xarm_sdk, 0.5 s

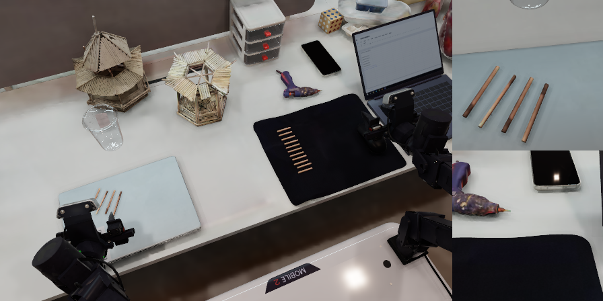R 320 -375 132, 94 -3 -35, -4 -100 0, 58. L 291 369 137, 85 -12 -52, -12 -99 2, 62. Camera -69 208 872, 49 -20 -85, -37 -93 0
right.set_servo_cartesian([319.5, -375.3, 132.0, -179.3, -69.5, -2.8])
right.set_gripper_position(562)
left.set_servo_cartesian([290.9, 368.6, 137.4, 177.3, -58.5, -4.8])
left.set_gripper_position(599)

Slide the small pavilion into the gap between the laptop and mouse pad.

right.set_servo_cartesian([321.0, -369.6, 131.3, -179.4, -69.5, -2.7])
right.set_gripper_position(566)
left.set_servo_cartesian([292.1, 369.3, 139.2, 177.9, -58.8, -5.4])
left.set_gripper_position(600)
